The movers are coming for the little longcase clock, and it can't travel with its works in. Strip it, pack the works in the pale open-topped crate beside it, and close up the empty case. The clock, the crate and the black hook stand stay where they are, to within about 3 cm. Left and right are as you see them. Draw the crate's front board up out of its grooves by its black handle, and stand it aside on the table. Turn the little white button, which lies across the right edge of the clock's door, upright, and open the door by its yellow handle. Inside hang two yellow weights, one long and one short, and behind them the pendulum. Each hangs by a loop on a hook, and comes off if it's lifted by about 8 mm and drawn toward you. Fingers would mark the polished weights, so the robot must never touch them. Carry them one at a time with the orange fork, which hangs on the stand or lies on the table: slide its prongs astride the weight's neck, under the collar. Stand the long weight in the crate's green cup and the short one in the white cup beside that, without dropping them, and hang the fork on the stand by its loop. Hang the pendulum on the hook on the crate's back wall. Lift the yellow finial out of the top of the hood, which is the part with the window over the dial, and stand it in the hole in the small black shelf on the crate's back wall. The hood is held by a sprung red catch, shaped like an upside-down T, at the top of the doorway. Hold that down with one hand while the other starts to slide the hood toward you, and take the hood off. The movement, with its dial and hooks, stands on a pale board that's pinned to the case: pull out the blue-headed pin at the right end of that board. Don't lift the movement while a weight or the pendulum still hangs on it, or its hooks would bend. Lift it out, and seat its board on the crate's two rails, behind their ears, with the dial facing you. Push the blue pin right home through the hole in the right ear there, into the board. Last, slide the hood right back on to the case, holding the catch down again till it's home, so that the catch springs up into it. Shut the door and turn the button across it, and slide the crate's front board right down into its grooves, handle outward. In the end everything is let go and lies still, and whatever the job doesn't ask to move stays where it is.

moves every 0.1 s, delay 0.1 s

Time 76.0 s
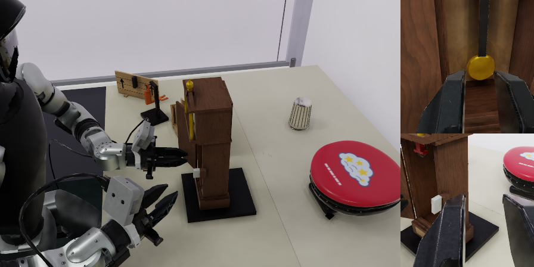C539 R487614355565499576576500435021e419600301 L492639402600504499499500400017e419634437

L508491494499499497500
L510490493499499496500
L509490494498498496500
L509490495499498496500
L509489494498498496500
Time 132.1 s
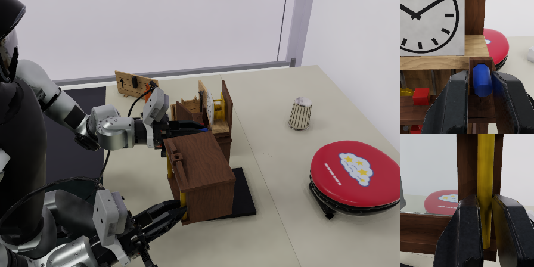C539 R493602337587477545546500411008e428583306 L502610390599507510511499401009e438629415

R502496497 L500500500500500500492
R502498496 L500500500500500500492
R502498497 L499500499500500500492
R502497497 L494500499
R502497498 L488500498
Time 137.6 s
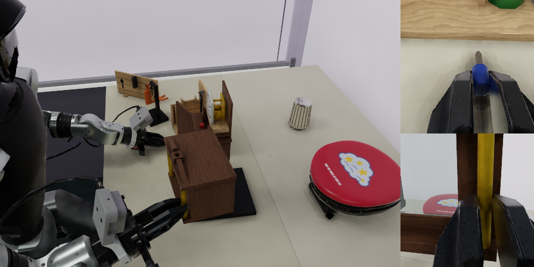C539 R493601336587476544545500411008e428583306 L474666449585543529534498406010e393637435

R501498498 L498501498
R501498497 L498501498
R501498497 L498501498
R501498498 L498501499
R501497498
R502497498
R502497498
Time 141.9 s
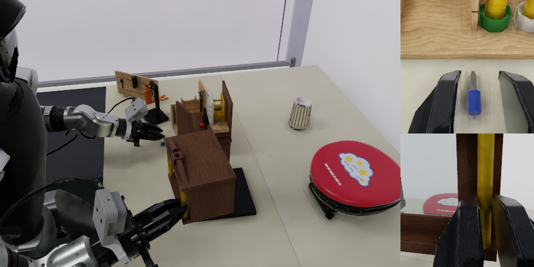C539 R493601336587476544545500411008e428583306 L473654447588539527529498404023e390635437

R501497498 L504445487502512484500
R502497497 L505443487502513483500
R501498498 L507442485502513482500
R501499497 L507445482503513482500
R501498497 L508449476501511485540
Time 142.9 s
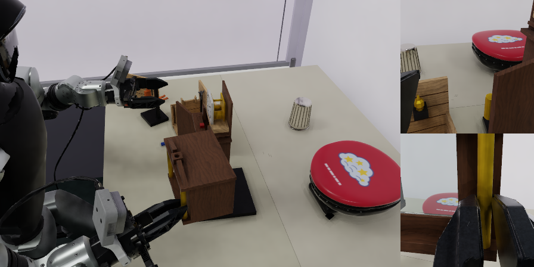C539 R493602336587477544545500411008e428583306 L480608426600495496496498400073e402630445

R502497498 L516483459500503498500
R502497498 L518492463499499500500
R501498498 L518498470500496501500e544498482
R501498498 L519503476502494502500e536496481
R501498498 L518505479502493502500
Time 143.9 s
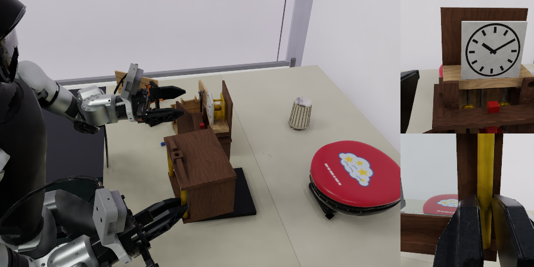C539 R493602336587477544545500411008e428583306 L492601403599490501501498400073e431630432

R501497498 L508500493501497500500
R502497498 L507498493
R502497498 L507498493500498499500
R501497498 L507498493500497499500
R501497498 L505499495
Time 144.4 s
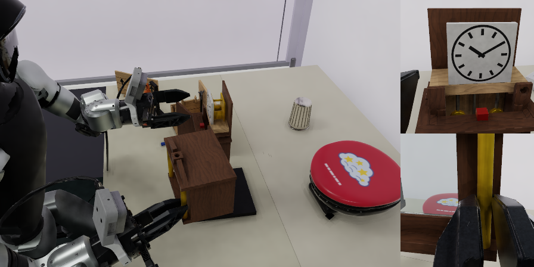C539 R493601336587476544545500411008e428583306 L494602400599489504504498400073e433630429

R501498498 L503498497
R501498497 L502498499
R501498498 L502497499
R502498498 L502498499
R502497498 L502498499
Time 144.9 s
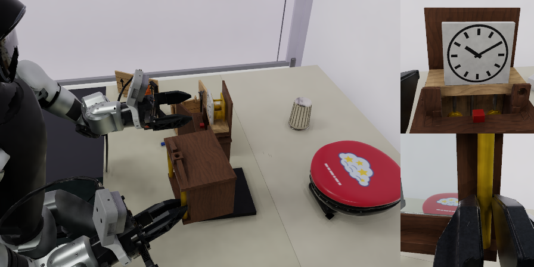C539 R493602336587477544545500411008e428583306 L495602399599489505505499400073e434630428

R502497498 L502498499
R501497498 L502498498
R501498497 L502498498
R501497498 L501498499
R502497497 L501498499
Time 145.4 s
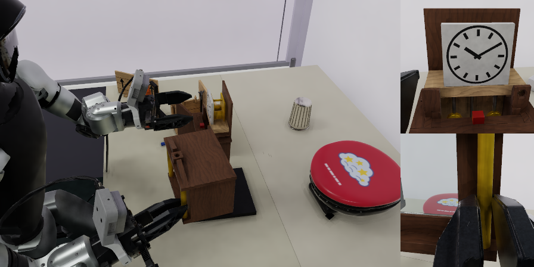C539 R493601336587476544545500411008e428583306 L495602399599489505505499400073e434630427

R502498497 L501498499
R501498497 L501498499
R501499497 L501498499
R501498497 L501498499
R501498497
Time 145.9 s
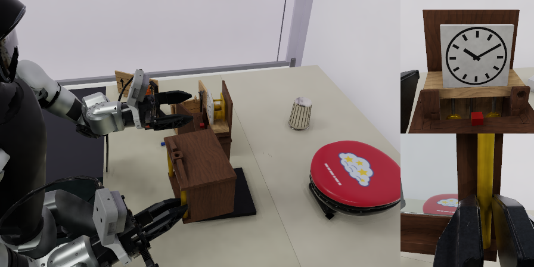C539 R493601336587476544545500411008e428583306 L495601399599489505505499400073e434630427

R501498497
R501498498
R501497498
R502497499
R502497498
R501497499
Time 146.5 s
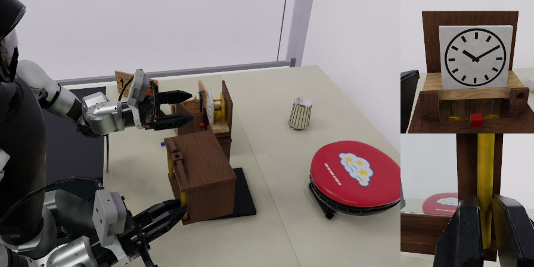C539 R493602336587477544545500411008e428583306 L495601399599489505505499400073e435629427

R502497498
R501497498
R502497498
R501498497
R501499497
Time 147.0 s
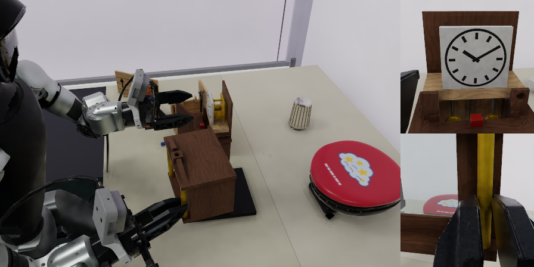C539 R493601336586476544545500411008e428583306 L495601399599489505505499400073e435629427

R501498498
R501498498
R501498498
R501497498
R502497498
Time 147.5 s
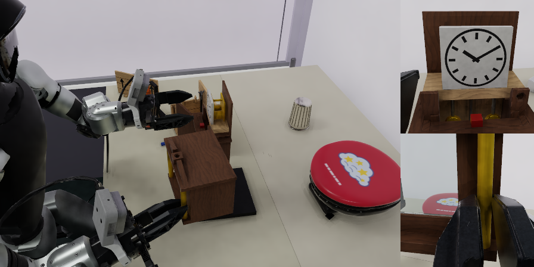C539 R493602336587477544545500411008e428583306 L495601399599489505505499400073e435629427

R502497498
R501497498
R501497498
R501498498
R501498498 L508500501500499501500
R501497498 L517501502500497502500
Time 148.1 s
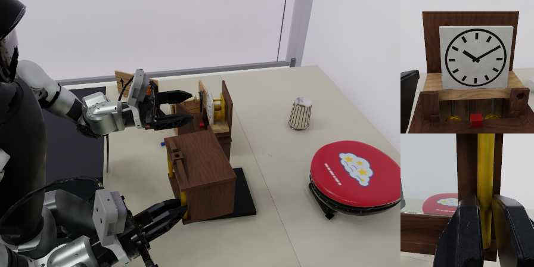C539 R493602336587477544545500411008e428583306 L496601399599489506506499400073e436629426

R502497498 L526502504499495503500
R501497498 L530502504499495503500
R502497498 L531502505499495503500
R502497498 L529502505500495503500
R502497498 L518502504500496502500
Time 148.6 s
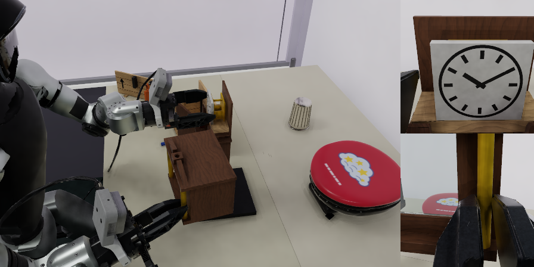C539 R493602336587477544545500411008e428583306 L508601400599493513513499401073e440626424

R501497499 L508501502
R501498498 L502500501499500499460
R501498498 L501498500499500499460
R501498498 L500498500500500499460
R501498498 L500499500500500499460
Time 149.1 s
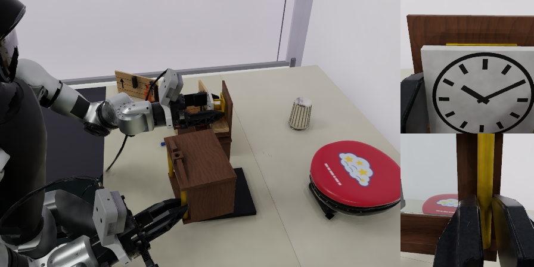C539 R493601336587476544545500411008e428583306 L510602401599494515515499401054e441624422

R501498498 L500498500500501499460
R501497498 L500498500500500499460
R501497499 L500493499
R501497498 L499487499
R501497499 L499480499
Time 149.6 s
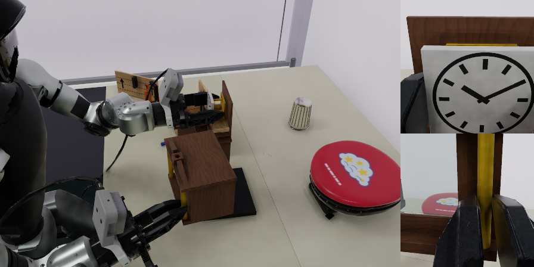C539 R493602336587477544545500411008e428583306 L510601401599494515515500401054e442623422

R502497498 L499475499
R502497499 L499469500
R502497499 L499467500
R501498498 L498468500
R501497498 L498472499
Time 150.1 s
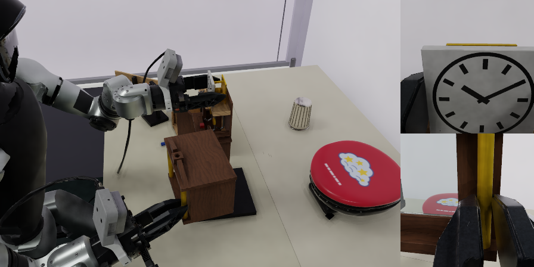C539 R493601336587476544545500411008e428583306 L510588400599493515515499401054e446618420

R501497498 L493483499500503501490
R501498498 L489491499500504501490
R501498497 L478495498500507500490
R501498498 L471496497500508500490
R501498498 L471497501500508499490
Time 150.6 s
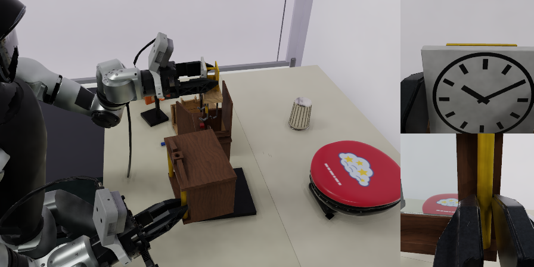C539 R493601336587476544545500411008e428583306 L504584400599495510510499400054e447615420

R501498498 L476498506500507499490
R501498498 L482499519500505499490
R501498498 L486500528501504500490
R501497498 L488500536501503500490
R501497498 L488501536500504500490
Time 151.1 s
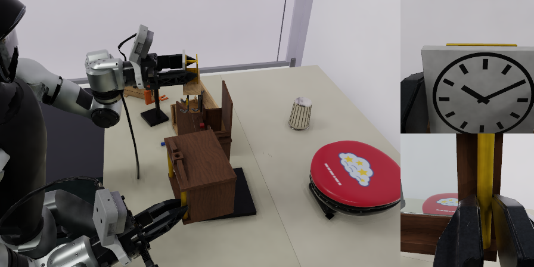C539 R493601336587476544545500411008e428583306 L496584410600494505505499400054e444619427

R501498498 L489501533500504500490
R501498497 L491502533500502499490
R501498498 L492504535500499499490e475503534
R501498498 L493504536e474503532
R501497498 L494503537499496499490
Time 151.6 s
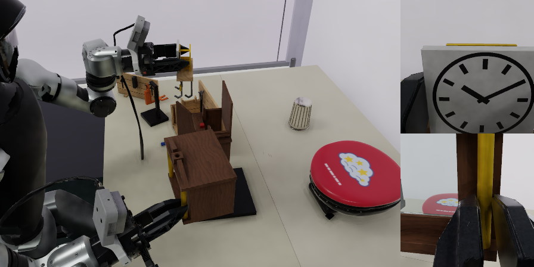C539 R493602336587477544545500411008e428583306 L493587427600495506506500400054e436621439

R501497498 L495504535498496498490
R501497498 L495505537499494498490
R501498498 L493509536500493498490
R501497498 L492513535500493498490
R501497499 L492512530501494498490
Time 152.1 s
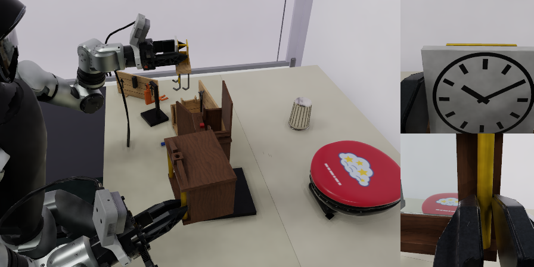C539 R493602336587477544545500411008e428583306 L491593442599497514514498401054e424625446

R501497498 L491515525501494497490
R501497499 L489519522501494497490
R501497499 L489522520501494497490e465512499
R502497499 L489521518501494496490e465510497
R502497499 L489523516502495496490
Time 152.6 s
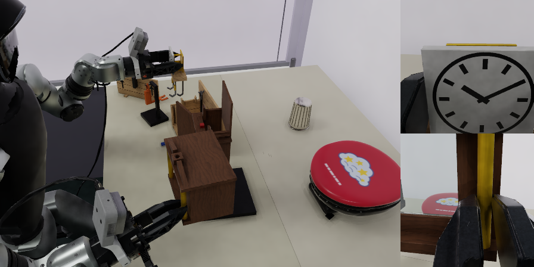C539 R493602336587477544545500411008e428583306 L486604453597497523523498403054e410631445

R501497499 L490526516501495497490
R501498498 L491527515502495497490
R501498498 L491529514502494497490
R501498498 L492526512502495498490
R501497498 L496523507502498498490
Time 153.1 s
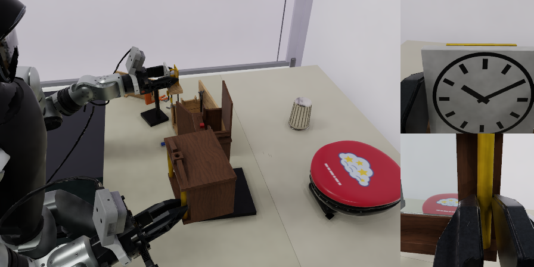C539 R493601336587476544545500411008e428583306 L482619460594496533533497406054e399635441

R501497498 L499520503
R501498498 L500521501
R501499497 L500517501
R501498498 L499512500
R501498498 L499509499
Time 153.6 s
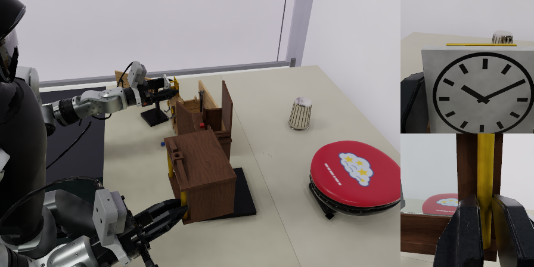C539 R493601336587476544545500411008e428583306 L482628462594495534534497406054e396637437

R501498498 L499508498
R502497498 L500507498
R502497498 L499507499
R502498498 L499507498
R501498498 L499506498
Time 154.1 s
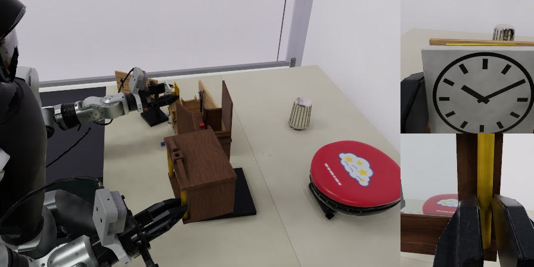C539 R493601336587476544545500411008e428583306 L482632462594495534534497406054e396637436

R501498498 L500504498
R501498498 L499501498
R501498498 L499499498
R501498498 L499497497
R501498498 L499497498
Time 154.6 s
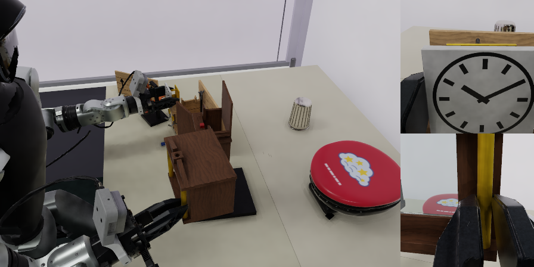C539 R493601336587476544545500411008e428583306 L482634462594495534534497406054e396638435

R501498498 L499497498
R501498498 L499497498
R501498498 L499497498
R501498498 L499497498
R501498498 L499497498
R501498498 L499497498
R501498498 L500497498
R501498498 L500498499
R501498498
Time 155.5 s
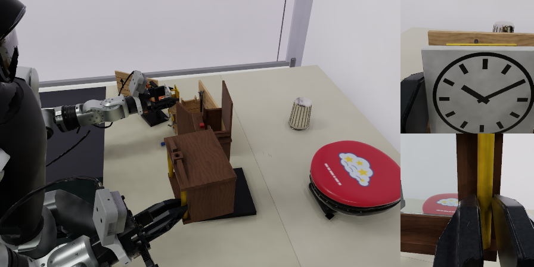C539 R493601336587476544545500411008e428583306 L482634461594495533533497406054e396638435

R501498498
R501497498
R501497498
R501498498
R501499497
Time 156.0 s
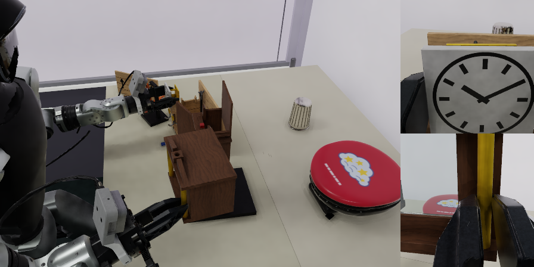C539 R493601336587476544545500411008e428583306 L482633461594494533533498406054e396638435

R501498498
R501498498
R501498498
R501498498
R501498499
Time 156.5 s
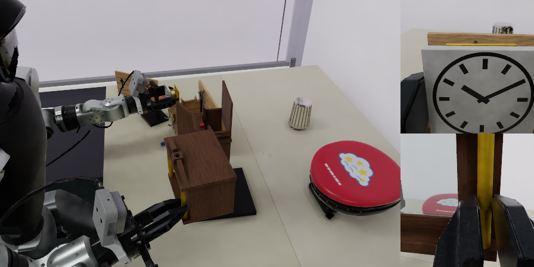C539 R493601336587476544545500411008e428583306 L482633461594494533533498406054e396638435

R501498499
R501498499
R501498499 L507499502
R501498498 L514499504
R501498498 L521501507
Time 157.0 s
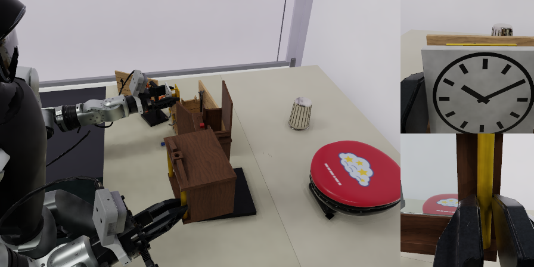C539 R493601336587476544545500411008e428583306 L484632462594493532532498405054e398637436

R501498498 L523504509
R501498498 L523505509501500502490
R501498498 L522504509
R501499498 L513503506
R501499498 L510503505
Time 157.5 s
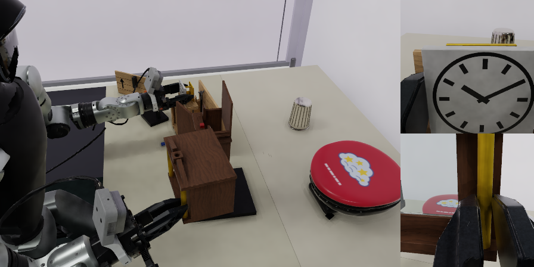C539 R493601336587476544545500411008e428583306 L493633465595494532532498405054e407637437

R501498498 L510503504
R501498498 L509501503
R501498498 L505501502
R501498498 L502500500
R501498499 L502498500
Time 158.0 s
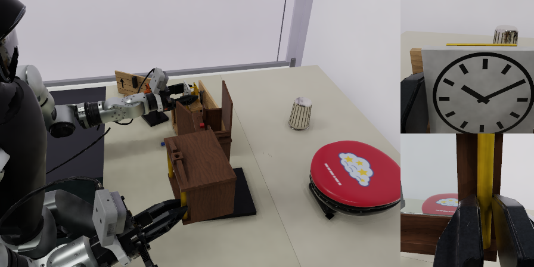C539 R493601336587476544545500411008e428583306 L495634466595495532532498405054e409637437

R502498499 L502501499
R502497499 L502504499
R501497499 L502506500
R501498498 L502508499
R501499498 L501507499
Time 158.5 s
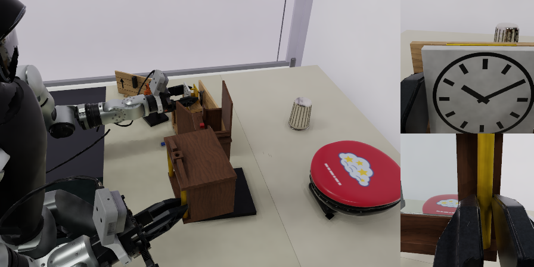C539 R493601336587476544545500411008e428583306 L495636466594495532532499405054e409637437

R501499498 L501505498
R501498499 L501507498
R501497499 L501509498
R501498498 L501509498
R501498498 L501509498
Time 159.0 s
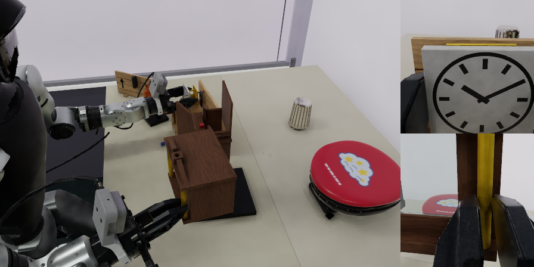C539 R493601336587476544545500411008e428583306 L495637466594491532532499405054e410637436

R501499498 L501508498499500503490
R501499498 L501509498499500503490
R501498499 L502508498499500503490
R501497499 L502509498499500503490
R501498498 L501509498499500503490
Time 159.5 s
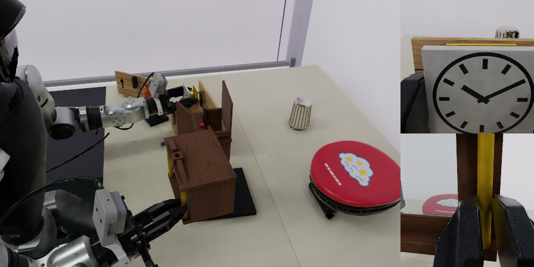C539 R493601336587476544545500411008e428583306 L495637466594491532532499405054e410637436

R501498498 L501508498499500503490
R501499498 L501508498499500503490
R501498499 L501508498499500503490
R501498499 L501508498499500503490
R501498499 L501508498499500503490
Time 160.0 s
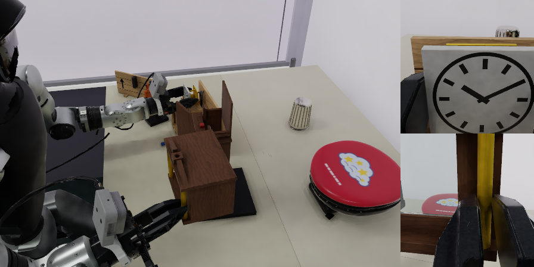C539 R493601336587476544545500411008e428583306 L495637466594491532532499405054e410637436

R501498499 L501508498499500503490
R501498499 L501507498499500503490
R501499498 L501507498
R501499498 L500506498
R501499498
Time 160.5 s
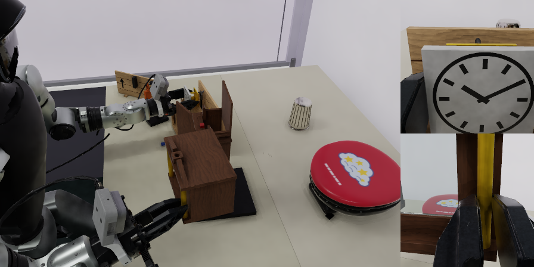C539 R493601336587476544545500411008e428583306 L495639466594494533533499406054e410637436

R501499498
R501499498
R501499498
R501499499
R501499499
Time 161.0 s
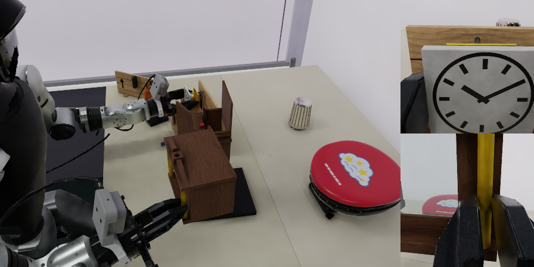C539 R493601336587476544545500411008e428583306 L495639466594494533533499406054e410637436

R501498498
R502498498
R501499498
R501500497
R501499498
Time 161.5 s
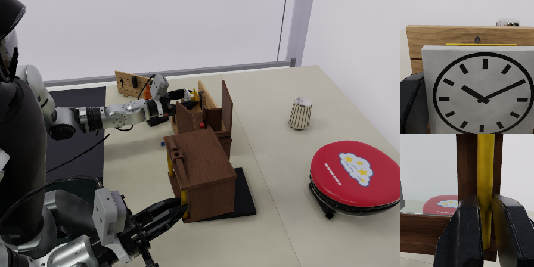C539 R493601336587476544545500411008e428583306 L495639466594494533533499406054e410637436

R501499498
R501499498
R501498498
R501498498 L500500500500500500517
R501498498 L500500500500500500517
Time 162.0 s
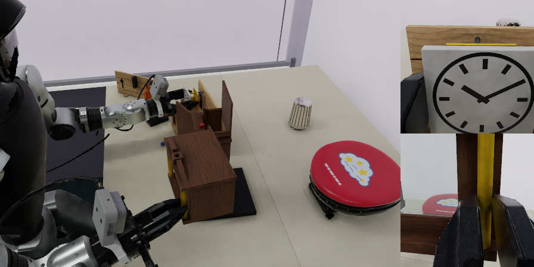C539 R493601336587476544545500411008e428583306 L495639465594494533533499406055e410637436

R501498498 L500500500500500500515
R501498498 L502496501
R501498499 L502495501
R501498499 L501496501
R501498499 L501496502
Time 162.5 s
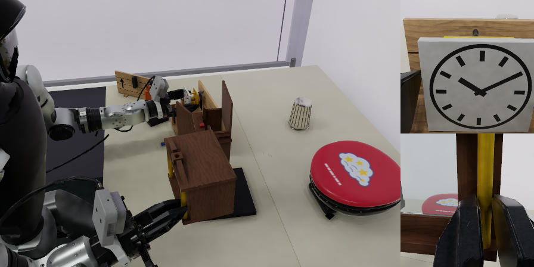C539 R493601336587476544545500411008e428583306 L495640465594495532532499405069e408638436

R501498499 L493497499
R501498499 L485498496
R502498498 L475498492
R502499498 L472497489
R501499498 L473499486499500501460
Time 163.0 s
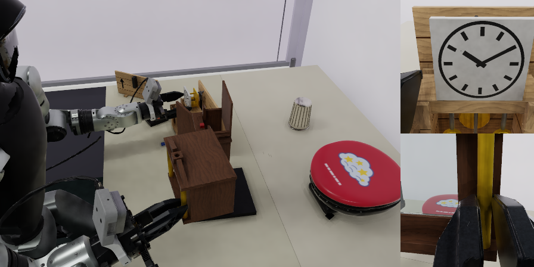C539 R493601336587476544545500411008e428583306 L487641463595496532532500405069e402638435

R501499498 L476501485497500505460
R501498498 L481507483495500511469
R501498498 L484511481493500515488
R501498498 L485515481493500518500
R501498498 L485517480493500519500
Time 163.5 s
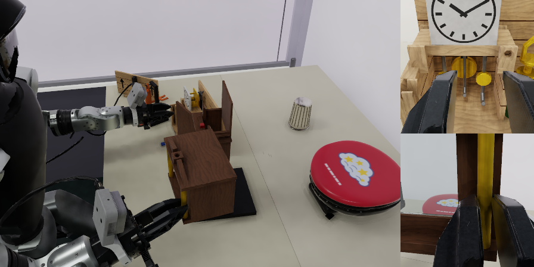C539 R494601336587476544545500411008e428583306 L478645456594514532533499405027e392638433

R501499498 L484519481493500520500
R501499498 L485519482493500520500
R501498499 L489514488495500514500
R501498499 L492515491496500509500
R501498498 L495514495498500505500
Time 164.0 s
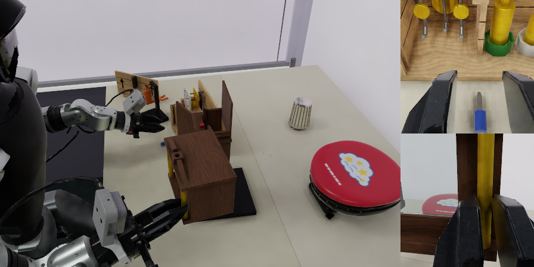C539 R493601336587476544545500411008e428583306 L473652449588538530532499405027e390637434

R501498499 L495515495498500505500
R501498498 L495512498498499504500
R501498498 L497511500
R501498498 L498511501
R501498498 L499511501
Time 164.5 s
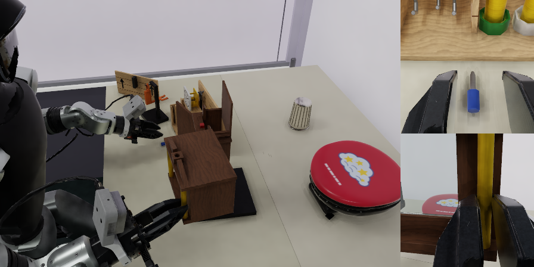C539 R493601336587476544545500411008e428583306 L471656447586543529533498405027e390637433

R501498499 L499510501
R501498499 L499510501
R501498499 L499509501
R501498499 L499506501
R501498499 L498504501
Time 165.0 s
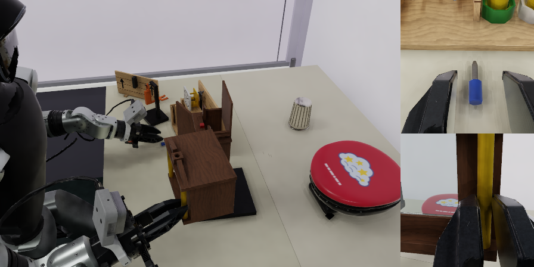C539 R493601336587476544545500411008e428583306 L472660447586543529533499406027e390637432

R501498498 L498502501
R501498499 L499502501
R501499499
L499501501
R501498499
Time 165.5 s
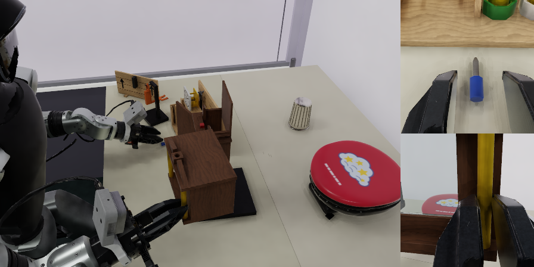C539 R493601336587476544545500411008e428583306 L471660448586543529533499406027e389637432

R501498499
R501498499
R501498499
R501499498
R501499498
R501499498
R501499498
R501499498
R501499499
R501499499
hold
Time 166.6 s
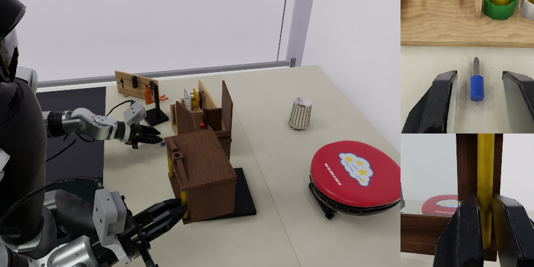C539 R494601336587476544545500411008e428583306 L471660448586543529533499406027e389637432

hold
hold
hold
hold
hold
